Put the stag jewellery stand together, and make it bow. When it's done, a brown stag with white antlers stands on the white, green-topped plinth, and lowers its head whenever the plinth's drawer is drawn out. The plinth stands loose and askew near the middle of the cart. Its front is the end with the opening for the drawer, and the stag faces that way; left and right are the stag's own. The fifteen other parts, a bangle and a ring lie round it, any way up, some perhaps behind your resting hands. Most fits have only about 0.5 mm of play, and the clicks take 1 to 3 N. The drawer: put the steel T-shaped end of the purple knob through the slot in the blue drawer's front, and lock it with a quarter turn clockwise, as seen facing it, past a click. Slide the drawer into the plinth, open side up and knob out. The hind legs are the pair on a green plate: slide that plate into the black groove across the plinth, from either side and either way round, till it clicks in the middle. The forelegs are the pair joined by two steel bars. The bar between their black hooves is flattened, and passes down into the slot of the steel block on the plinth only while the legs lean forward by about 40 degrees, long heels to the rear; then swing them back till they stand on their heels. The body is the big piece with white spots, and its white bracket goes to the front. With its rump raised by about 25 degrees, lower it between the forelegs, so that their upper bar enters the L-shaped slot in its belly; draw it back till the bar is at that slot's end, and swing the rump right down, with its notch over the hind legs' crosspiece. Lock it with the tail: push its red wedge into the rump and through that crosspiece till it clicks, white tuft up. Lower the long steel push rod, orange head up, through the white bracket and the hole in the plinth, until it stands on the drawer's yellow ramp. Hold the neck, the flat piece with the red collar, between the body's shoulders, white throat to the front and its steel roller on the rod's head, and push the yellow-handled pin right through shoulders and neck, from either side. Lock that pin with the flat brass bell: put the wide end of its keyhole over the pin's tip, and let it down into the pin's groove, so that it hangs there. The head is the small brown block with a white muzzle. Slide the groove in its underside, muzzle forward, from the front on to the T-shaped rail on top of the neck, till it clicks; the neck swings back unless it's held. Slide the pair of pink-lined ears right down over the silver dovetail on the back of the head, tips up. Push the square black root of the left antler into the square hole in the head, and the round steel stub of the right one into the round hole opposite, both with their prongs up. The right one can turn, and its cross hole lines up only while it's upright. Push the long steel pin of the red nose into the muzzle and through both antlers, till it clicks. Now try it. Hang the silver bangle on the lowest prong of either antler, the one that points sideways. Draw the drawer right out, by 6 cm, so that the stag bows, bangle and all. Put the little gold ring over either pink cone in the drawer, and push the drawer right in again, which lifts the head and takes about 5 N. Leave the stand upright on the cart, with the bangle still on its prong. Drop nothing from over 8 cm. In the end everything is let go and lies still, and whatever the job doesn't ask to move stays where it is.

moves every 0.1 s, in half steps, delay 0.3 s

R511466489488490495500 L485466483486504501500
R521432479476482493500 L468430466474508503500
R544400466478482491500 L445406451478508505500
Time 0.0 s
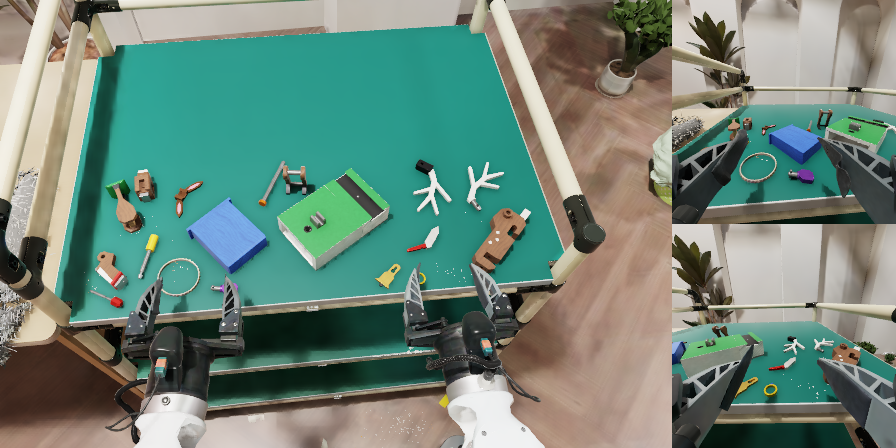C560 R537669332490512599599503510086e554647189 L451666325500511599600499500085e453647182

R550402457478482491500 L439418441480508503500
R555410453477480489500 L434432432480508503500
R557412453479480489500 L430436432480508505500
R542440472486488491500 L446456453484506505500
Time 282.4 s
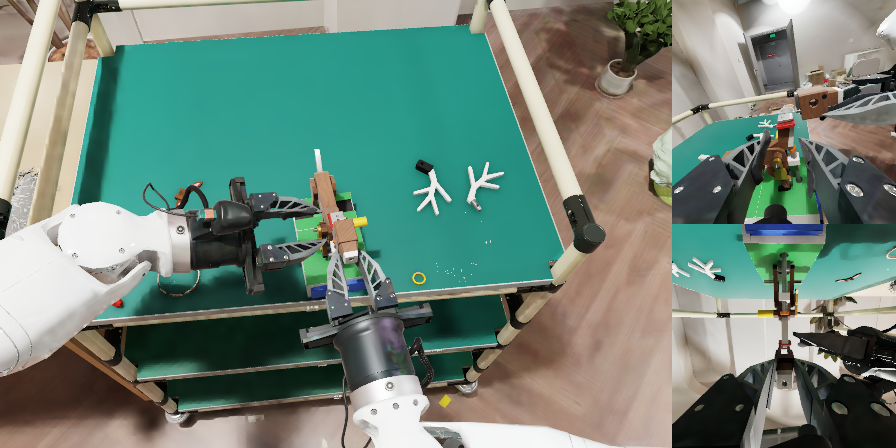C560 R502642325480503598402498480024e591620250 L495648335593526524520519404036e409592255

R498500504 L508504502
Re499510490 L512504505
Re499512490 L514504503
L508504502500500500463
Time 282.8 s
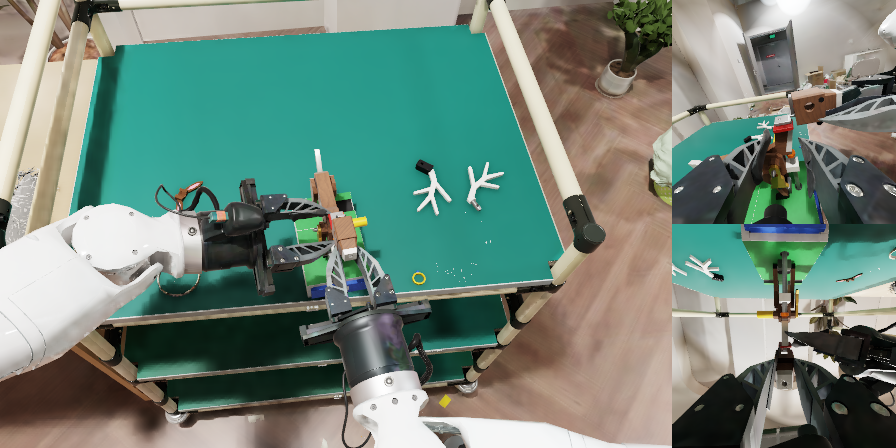C560 R502643326479503598402499479024e591621250 L498649336594526524520519404036e411593256

L502502500500500500463
L498502500500500500478
L498500500500500500480
L498500500500500500480
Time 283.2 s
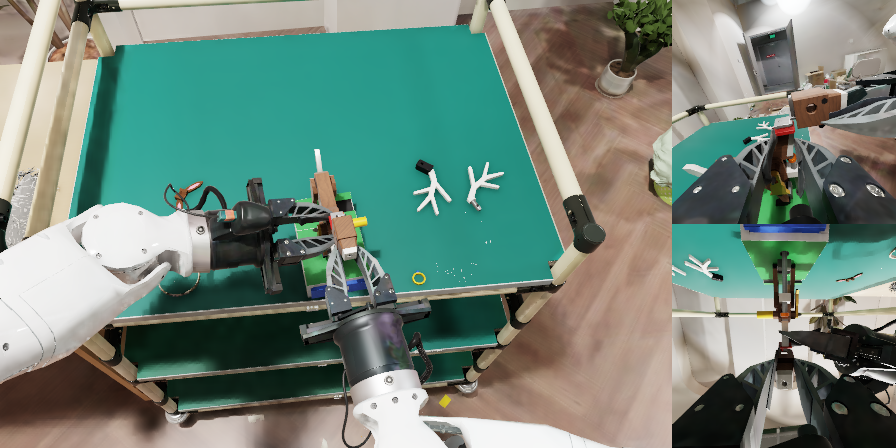C560 R502643326479502598402499479024e591622249 L500649336594525524520519404021e412594257

L498500500500500500480
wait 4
R498500502
hold
R498500502500500498490
hold
R498498506
R498498508
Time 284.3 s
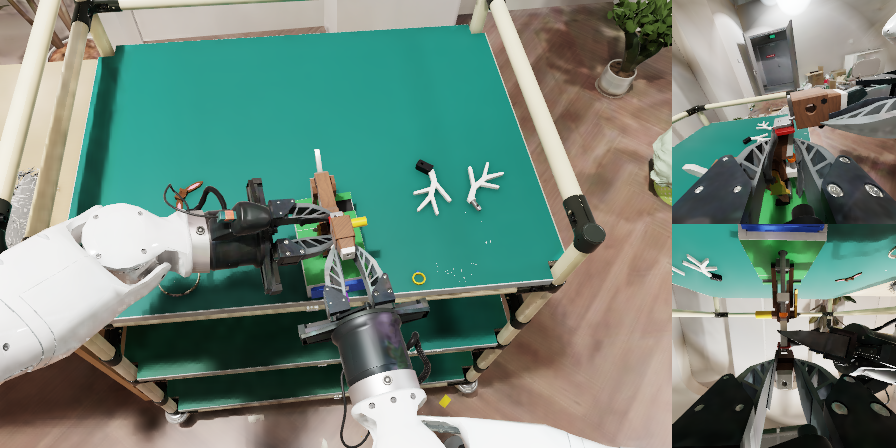C560 R502643326479503598402499479024e591622249 L500649336594525524520519404021e412594257

R497498512
R497498512
R499498510
R502498506e500506494 L504502494
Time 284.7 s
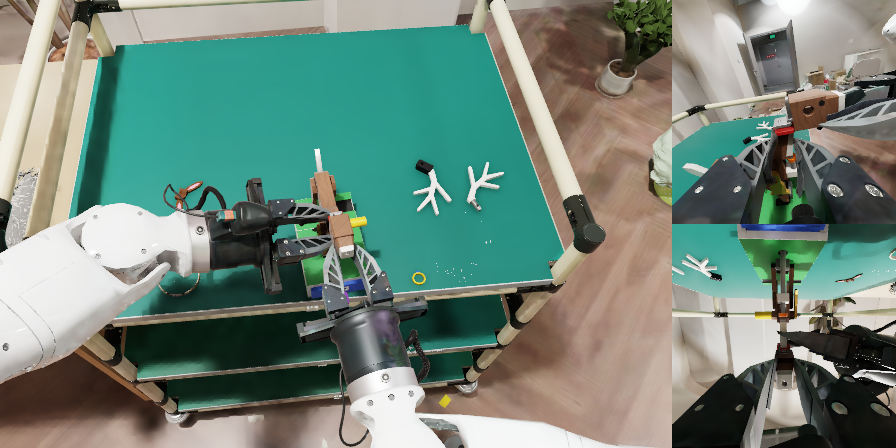C560 R501643327479503598402499479024e590622249 L500649336594525524520519404021e412594257

R502498506e500506494 L504502494
R504500504 L506502494
R504500504 L506502494
R504500504 L504502494
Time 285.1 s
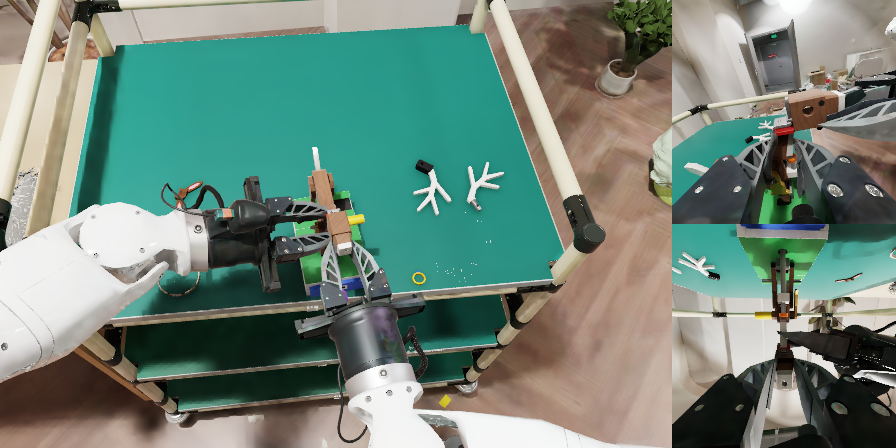C560 R501643328478503598402499478024e590622249 L499649337593525525521520404021e412594257

R504498504 L504502494
R504498506 L504500494
R504498506 L504500494
R504498504 L504502494
R504498504 L504502494
R504500504 L504500494
R504498504 L504500494
R504498500 L504502494
R504498496 L504502494
R504498492 L504500494
R505498490 L504502498
R502498494 L500502500
R500502496
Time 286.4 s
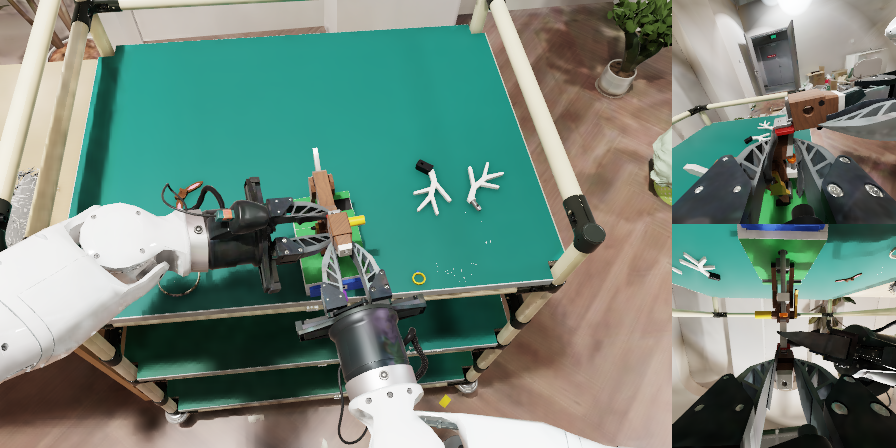C560 R501643327479503598402499479024e590623248 L499649337594525525520519404021e412594257

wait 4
R500500502
R500500508500498498490
R499500512
R501498516
R501498510
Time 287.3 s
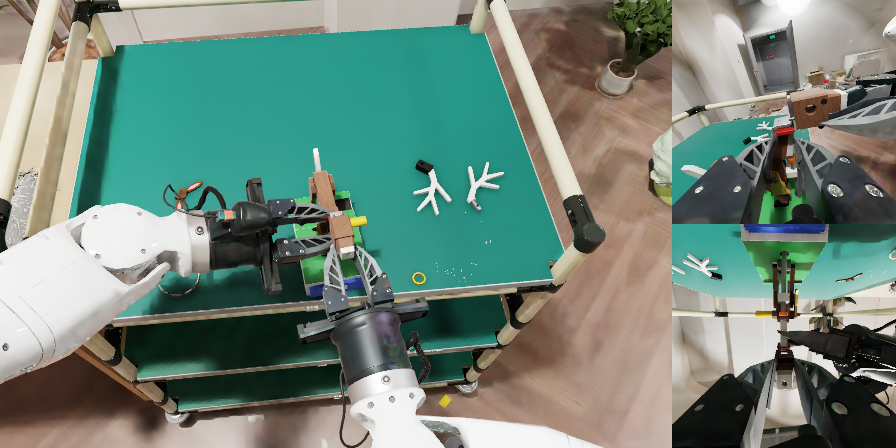C560 R501643327478503598402499478024e591623248 L500649336594525524520519404021e412594257

R502500506
hold
hold
R500500506
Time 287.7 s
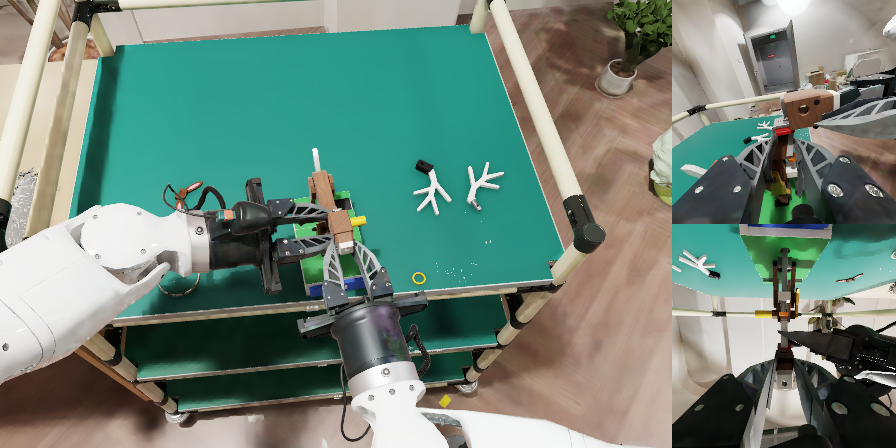C560 R501643328478503597403500478024e591622249 L500649336594525525520519404021e412594257

R497500510
R497500514
R497500516
R497500512
R497500510
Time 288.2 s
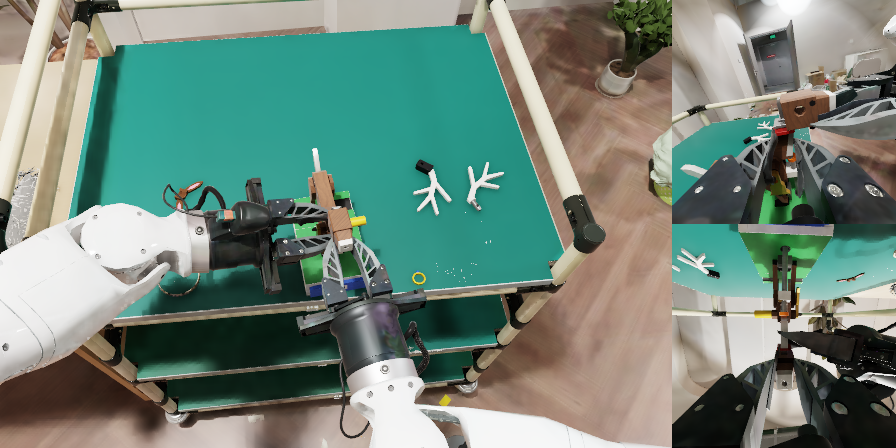C560 R501643329478503597402500478024e590622249 L500649336594525525520519404021e412594257

R497500512
R497500512
R497500510
R500500508
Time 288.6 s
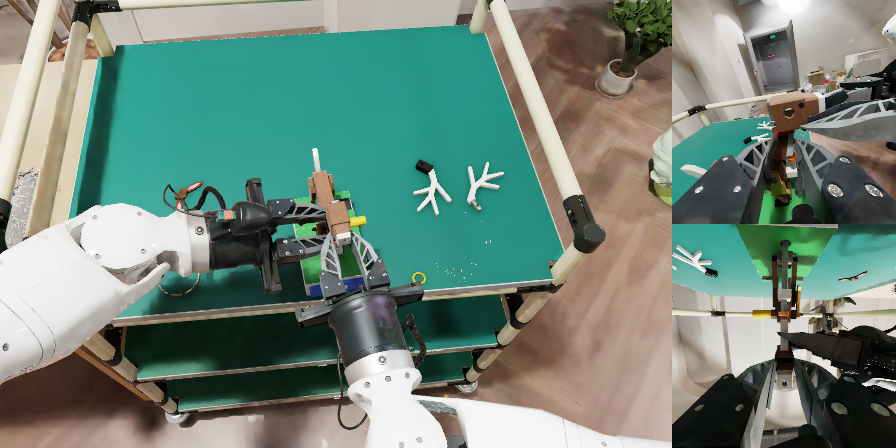C560 R500643332478503597402500478024e589622250 L500649336594525525520519404021e412594257

R500500504
hold
hold
R500500500
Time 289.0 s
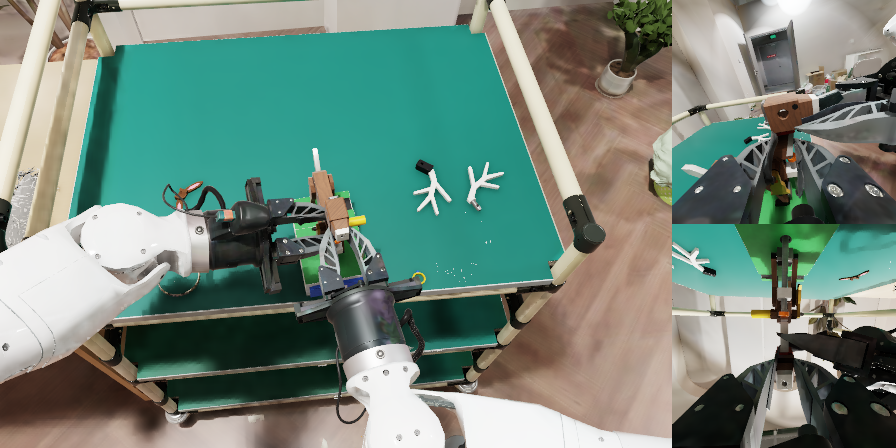C560 R500643333478503597402500478024e589622250 L500649337594525525520519404021e412594257

R502500500
R502500500500500500514 L502500498500502500514
R500500500500500500513 L502500498500502500513
R502500500500500500511 L502500500500500500510
L496496508
L496496506
L496496506
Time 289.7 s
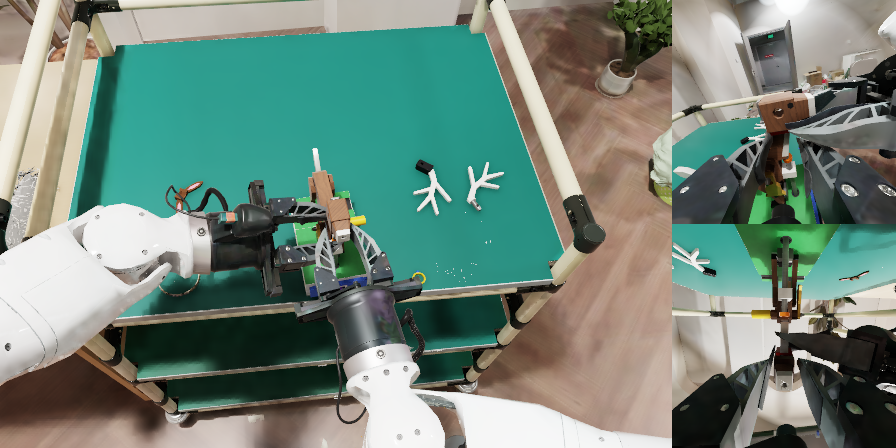C560 R500643333478503597402500478035e589622250 L500650336594526523518519404032e412594257

L498496504
R501498484 L478490501498490500500
R506498468 L460482498494482502500
R503504474 L454486496490474503500
R501506490 L458488496488468503500
L456494496486466503509
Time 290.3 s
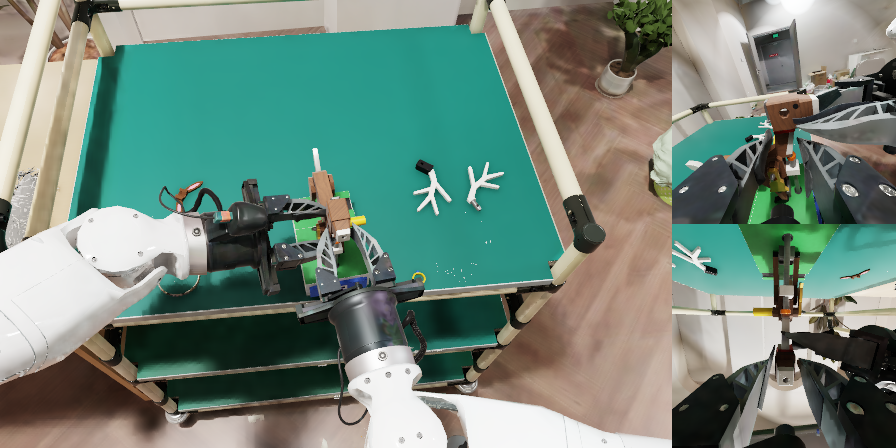C560 R501642331478502598402500478036e589622250 L497649336592526528524518405032e409593255

L452498499486466503509
L448506501486466503505
L446512505486466501500e470502460
L442518507486466501500e476508465
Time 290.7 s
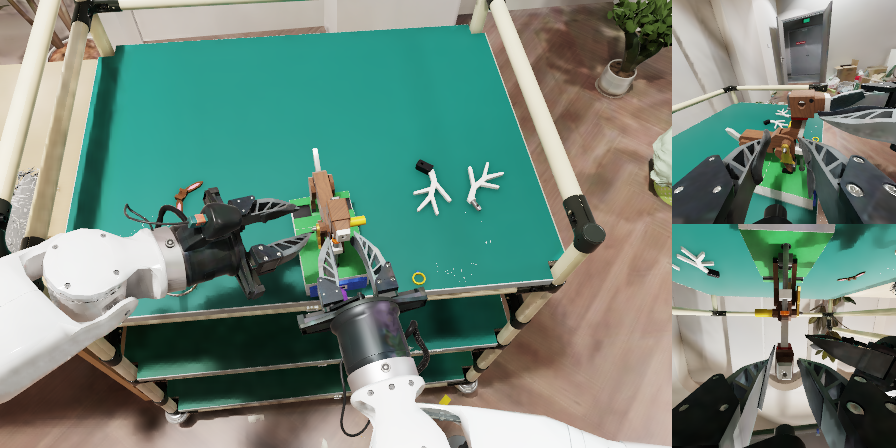C560 R501642329478502598402500478036e590622249 L487647337582532547546510412038e399588247

L439522511486464501500
L439528513486464503500
L439530513486466503500
L466518506492480502500
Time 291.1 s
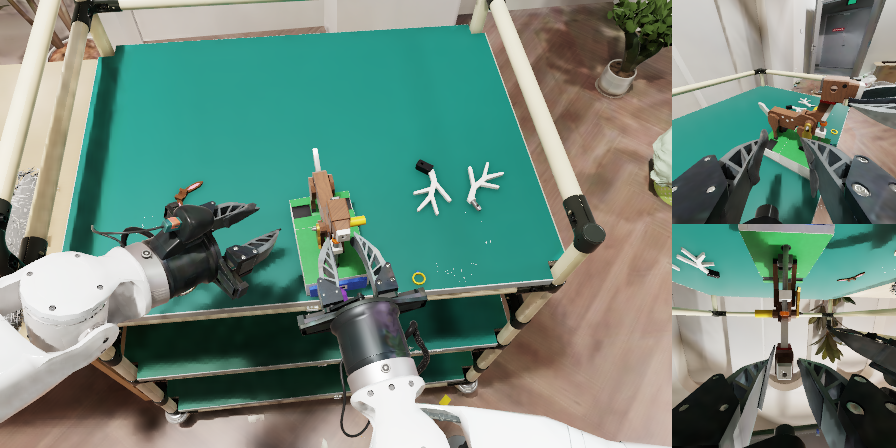C560 R501642329478503597402500478036e590622249 L475651339567540563568503426041e394588240

L465518510492480502500
L451528515488472501500
L465522510492480502500
L463526512492478502500
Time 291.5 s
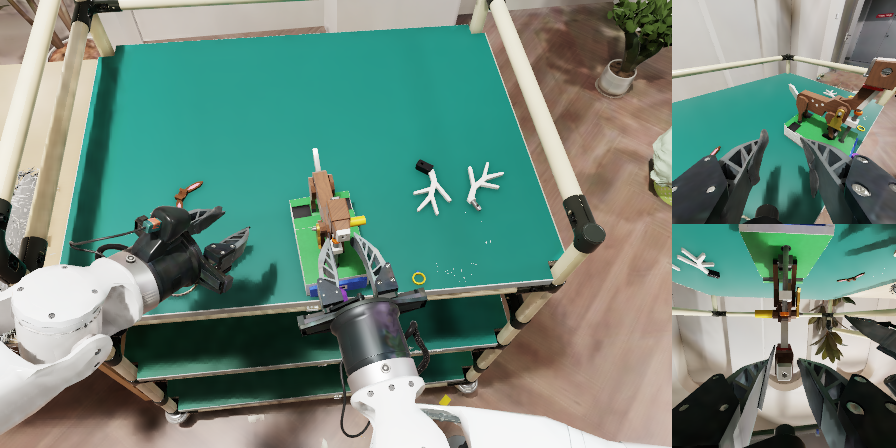C560 R501643329478503597402500478036e590622249 L464656342552547572581499442041e392588237

L451534519488470503500
L469526512490480501500
L473524517492480502500e508520506
L457534522488470503500e513524513
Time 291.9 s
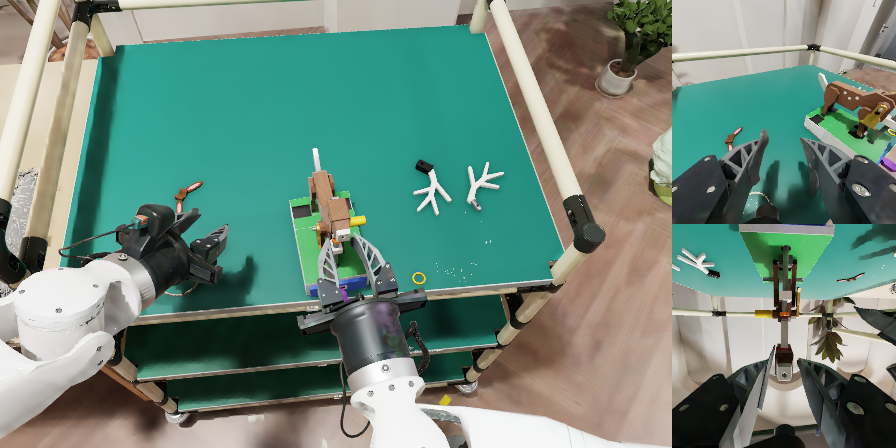C560 R501643329478503597402500478036e590622249 L454661345537553577591497459041e392589238

L455542524486464501500
L465536524488468501500
L483524515492482502500
L487520515492482502500
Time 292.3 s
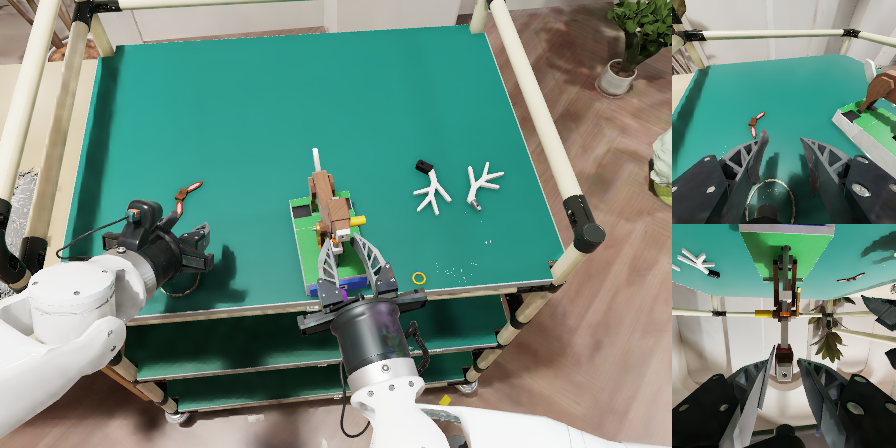C560 R501643329478503597402500478036e590622249 L445667349520560578597496478041e395592240

L483522515492478502500
L491520516492482502500
L493516510494488502500
L497512510496488502500
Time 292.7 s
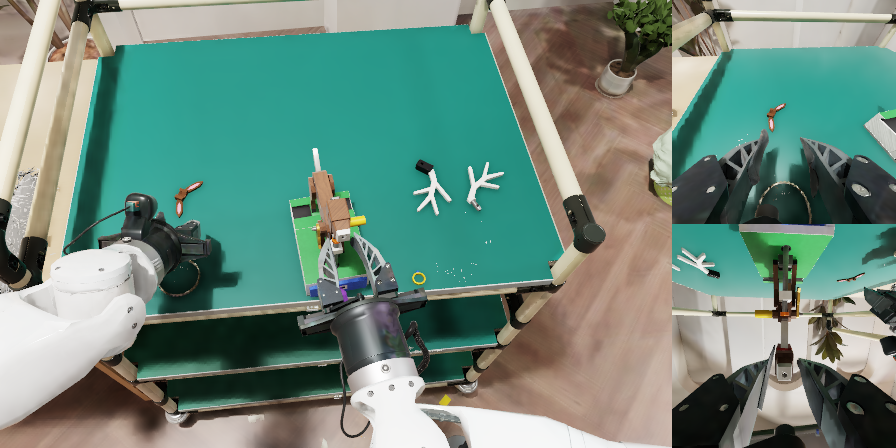C560 R501643329478503597402500478036e590622249 L440673352505565576600497495041e398595244

L497514510494486500500
L501512510494488500500
L497510510496488502500
L498512508496488502500
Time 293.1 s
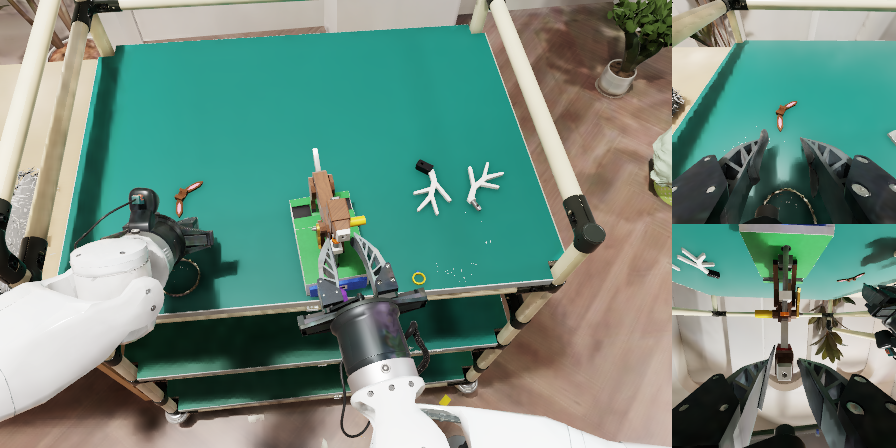C560 R501643329478503597402500478036e590622249 L438676354497568573600498506041e402597248

L500512508496490500500
L502506504
L504502500
hold
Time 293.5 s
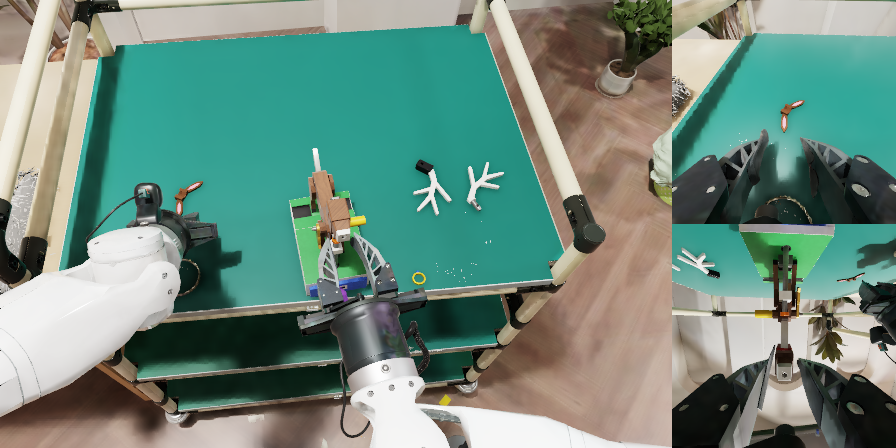C560 R501643329478503597402500478036e590622249 L437678356490571570599500515041e406598251

L504502500
L504502500
L504502500
hold
hold
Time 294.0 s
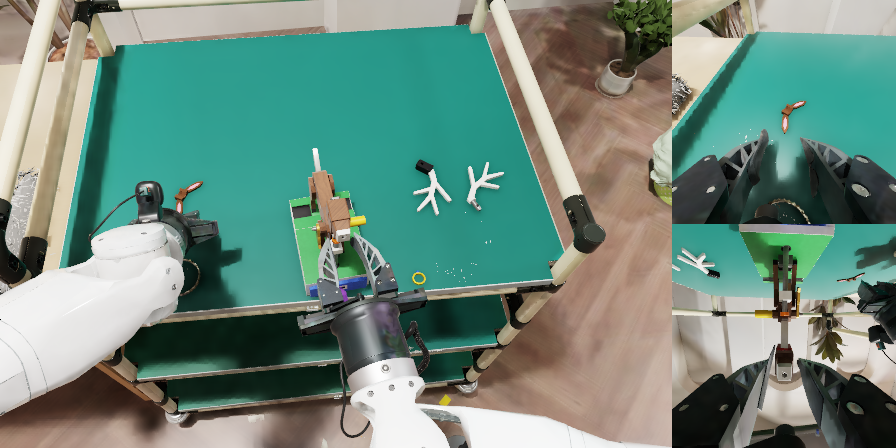C560 R501643329478503597402500478036e590622249 L437678357489571569599500516041e407598251

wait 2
L497508518500500500484
L494516532500500502484
L494514530500500502491
L495512522
